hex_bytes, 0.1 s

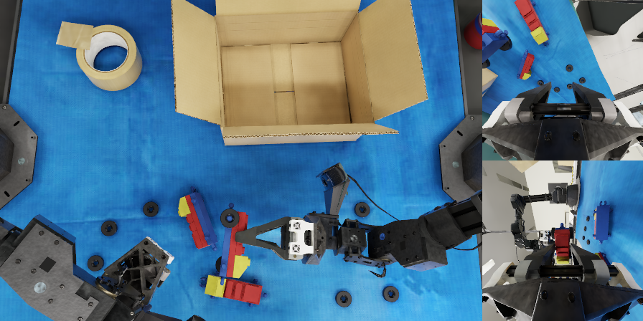R 21 650 27, -100 2 8, 2 100 1, 31. L -137 657 -49, 0 100 1, -60 1 -80, 43. Camera 789, 2 98 21, 100 -2 0

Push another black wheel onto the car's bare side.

800800800800800800B457F483491180080080036F
